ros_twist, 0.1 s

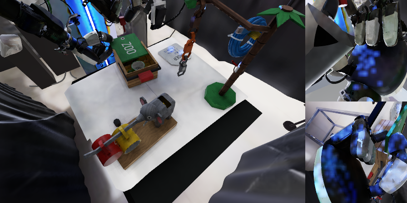R 200 -19 67, 42 90 15, 0 -16 99, 5, tips 16 87 74, 15 55 78, 15 73 13, 34 72 4, 50 73 -9. L 284 -2 184, -56 34 -76, -45 -89 -6, 13, tips 36 -94 65, 34 -53 67, 19 -73 9, 32 -72 -5, 47 -70 -19. Camera 668 -182 402, -41 33 -85, 60 80 2

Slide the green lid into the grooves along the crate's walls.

right_twist: {linear: {x: 0.000, y: 0.000, z: 0.000}, angular: {x: 0.00, y: 0.00, z: 0.00}}
right_gripper: {position: 0.000}
right_thumb: {thumb_x: 0.000, thumb_y: 0.000, thumb_z: 0.000}
right_index: {index_x: 0.000, index_y: 0.000, index_z: 0.000}
right_middle: {middle_x: 0.000, middle_y: 0.000, middle_z: 0.000}
right_ring: {ring_x: 0.000, ring_y: 0.000, ring_z: 0.000}
right_little: {little_x: 0.000, little_y: 0.000, little_z: 0.000}
left_twist: {linear: {x: 0.000, y: 0.000, z: 0.000}, angular: {x: 0.00, y: 0.00, z: 0.00}}
left_gripper: {position: 0.000}
left_thumb: {thumb_x: 0.000, thumb_y: 0.000, thumb_z: 0.000}
left_index: {index_x: 0.000, index_y: 0.000, index_z: 0.000}
left_middle: {middle_x: 0.000, middle_y: 0.000, middle_z: 0.000}
left_ring: {ring_x: 0.000, ring_y: 0.000, ring_z: 0.000}
left_little: {little_x: 0.000, little_y: 0.000, little_z: 0.000}
